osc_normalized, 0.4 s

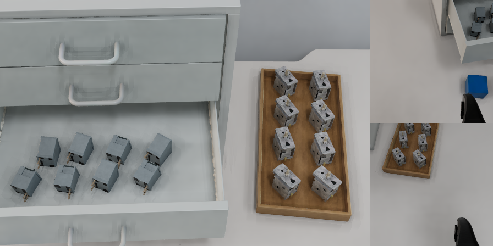R 185 -301 284, 73 1 -68, 5 -100 4, 39. L 157 286 322, 76 -9 -65, -12 -99 0, 31. Camera -1 -3 765, 60 -1 -80, -1 -100 1

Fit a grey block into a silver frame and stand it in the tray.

[0.281, -0.001, -0.095, -0.080, 0.059, 0.023, 0.23, 0.241, -0.083, 0.006, 0.033, 0.157, -0.045, 0.39]
